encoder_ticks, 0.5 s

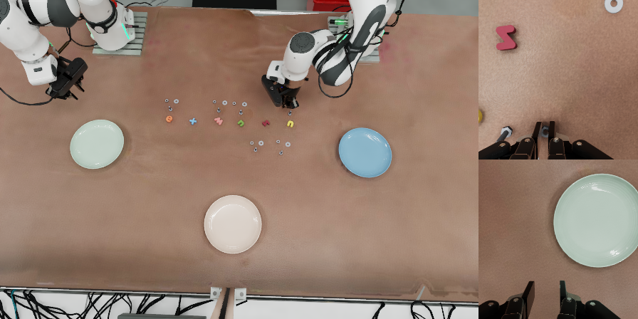R joints 6 -23 -7 -160 -5 139 -59, 361 -530 174, 0 1 -100, 88 -47 0, 32. L joints -24 17 -19 -148 21 163 0, 295 205 14, 1 -1 -100, -89 -45 0, 12. Camera 870 25 1033, -31 0 -95, -2 100 1
2117,1785,1966,222,1996,3625,1372,32,1775,2246,1832,368,2281,3898,2045,12

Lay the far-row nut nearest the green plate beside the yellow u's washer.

2117,1785,1966,222,1996,3625,1372,32,1773,2248,1833,371,2282,3895,2043,32
